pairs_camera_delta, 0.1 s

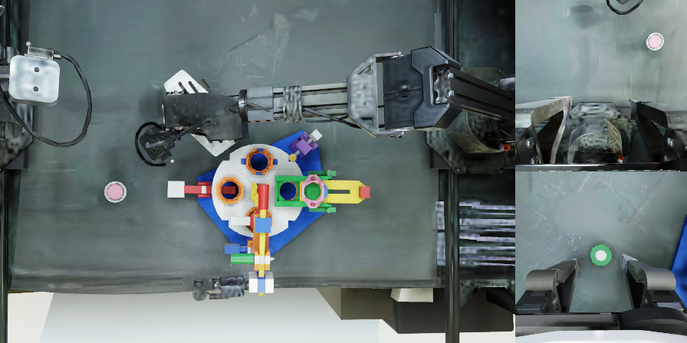R -75 -114 834, 16 -12 98, 57 82 1, 51. L -325 -94 588, 6 4 100, 1 100 -4, 59. Camera 852, 6 -3 -100

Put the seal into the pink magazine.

R: position x=+2 y=-2 z=+6 rotation rx=+0.3 ry=-0.3 rz=+0.4 grip=+1 | L: position x=+3 y=-2 z=+9 rotation rx=+0.8 ry=-2.0 rz=+0.1 grip=+1
